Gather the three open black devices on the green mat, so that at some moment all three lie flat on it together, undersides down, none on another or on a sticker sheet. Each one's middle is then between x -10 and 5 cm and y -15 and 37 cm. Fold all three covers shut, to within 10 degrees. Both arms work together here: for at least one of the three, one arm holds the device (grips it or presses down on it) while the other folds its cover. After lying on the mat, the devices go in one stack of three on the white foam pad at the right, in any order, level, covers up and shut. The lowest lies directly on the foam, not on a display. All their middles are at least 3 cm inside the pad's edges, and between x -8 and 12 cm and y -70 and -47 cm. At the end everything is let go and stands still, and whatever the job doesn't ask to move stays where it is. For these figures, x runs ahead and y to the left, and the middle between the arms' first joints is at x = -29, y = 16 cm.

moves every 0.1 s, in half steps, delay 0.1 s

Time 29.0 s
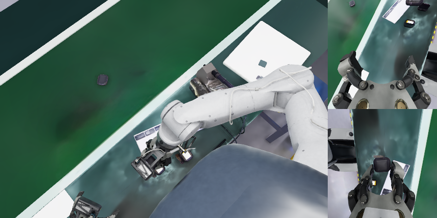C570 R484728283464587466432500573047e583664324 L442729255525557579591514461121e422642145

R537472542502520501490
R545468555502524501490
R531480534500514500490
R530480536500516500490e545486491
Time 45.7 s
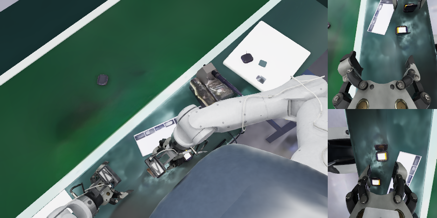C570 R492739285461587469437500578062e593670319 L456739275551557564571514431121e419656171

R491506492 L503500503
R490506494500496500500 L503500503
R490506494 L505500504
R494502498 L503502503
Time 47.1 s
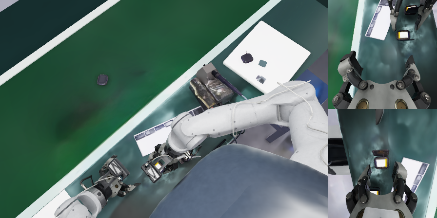C570 R489750282462587468435499576062e588674317 L463744282552557564570515430121e421661178

R500514494 L515512513
R500510494 L513510509
R501510496 L512508508
R501508496 L509508508
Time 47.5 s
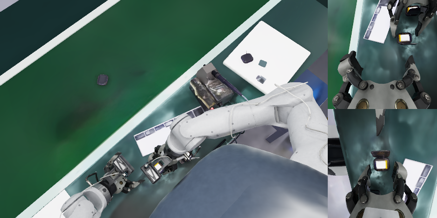C570 R489752282462587468435500576062e587675316 L465745285552557564570515430121e422663181

R500508497 L508508507
R498508496 L508508507
R501508496 L509508505
R501504496500500500479 L506504502
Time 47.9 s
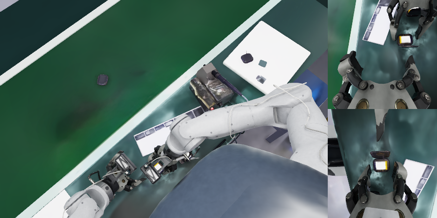C570 R488753282462587468435500576062e587676316 L467747286552557564570515430121e423664183

R501502496500500500479
R501502496500500500486
R501502496498500499495
R501502496498500499495
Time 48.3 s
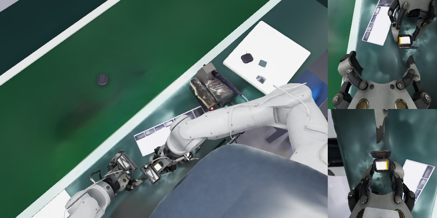C570 R488753282462587469435499576047e587676316 L467747286552557564570515430121e423664183

R501502498500498500495
R501502498499498502505
hold
hold
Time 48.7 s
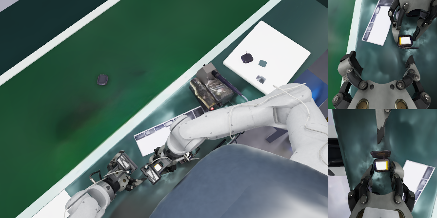C570 R488753281462587468435499576047e587676316 L467747286552557564570514430121e423664183

hold
L512500510500498500500
L526498522500494500500
L538490527
L535486527
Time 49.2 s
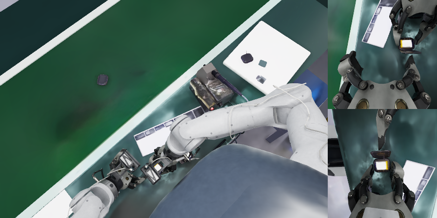C570 R488753281462586468435499576047e587676316 L471747289550557565572514432121e424666185

L529490528
L523496525
L516498519
L510504513
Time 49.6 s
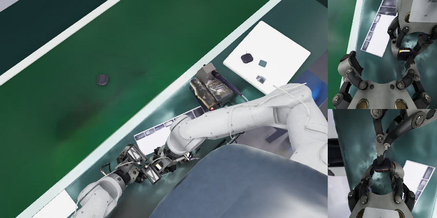C570 R488753281462586468435499576047e587676316 L476746294550557565572514432121e425667189

L509508511
L508508509
L506508508
L503510505
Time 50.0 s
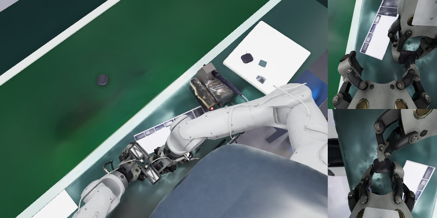C570 R488753281462586468435499576047e587676316 L477748295550557565572514432121e427668190

L503512503
L502512501
L502506501
hold
